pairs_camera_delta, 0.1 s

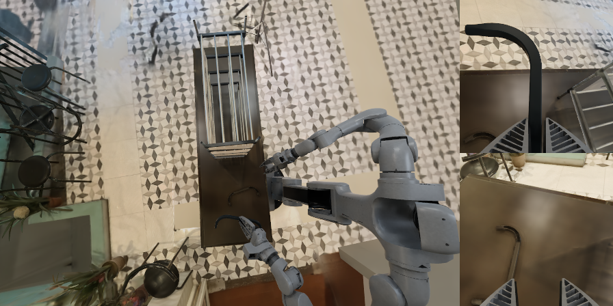R 224 108 1075, -57 44 69, -44 -88 20, 41. L 63 365 887, -49 -37 79, 19 -93 -32, 13. Camera 1399, 0 -14 -99

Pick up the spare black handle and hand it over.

R: position x=-25 y=+35 z=+43 rotation rx=+3.2 ry=+4.1 rz=+1.4 grip=+1 | L: position x=+15 y=+33 z=+66 rotation rx=-7.6 ry=+0.6 rz=+1.8 grip=-13
